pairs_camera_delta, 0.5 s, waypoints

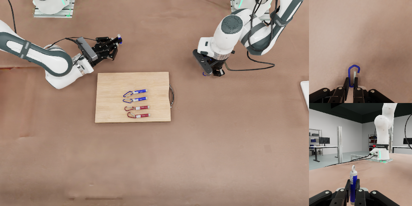R -164 -289 1089, 78 -59 20, 62 75 -23, 13. L 264 -150 1123, -1 31 95, -49 -83 27, 13. Camera 1030, 0 -32 -95

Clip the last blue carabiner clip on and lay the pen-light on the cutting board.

R: position x=+0 y=+0 z=+0 grip=-12 | L: position x=-37 y=-42 z=-59 rotation rx=+0.3 ry=-3.0 rz=-10.1 grip=-13
